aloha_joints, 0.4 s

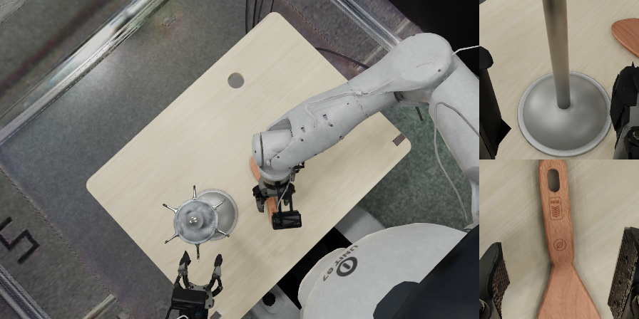R joints -11 -63 -22 -92 -69 -55 8, 238 -18 90, -40 31 -86, 61 79 1, 62. L joints 127 -57 -94 -112 84 -35 24, 272 195 207, 65 -74 -18, -76 -65 -5, 65. Camera 298 52 1082, 9 -9 -99, -69 -72 0
[2.220, -0.990, -1.647, -1.956, 1.463, -0.608, 0.414, 0.54, -0.197, -1.101, -0.391, -1.608, -1.204, -0.955, 0.147, 0.52]

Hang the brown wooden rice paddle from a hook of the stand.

[2.221, -0.988, -1.645, -1.956, 1.462, -0.604, 0.415, 0.55, -0.157, -1.208, -0.526, -1.530, -1.296, -0.894, -0.002, 0.52]
